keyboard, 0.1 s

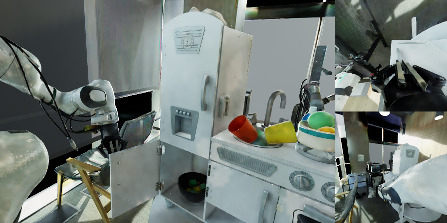R -196 416 722, 23 92 -32, 76 3 64, 13. Camera 265, 1 25 97, 100 -4 0

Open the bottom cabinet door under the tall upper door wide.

> a1 w3 e1 x13
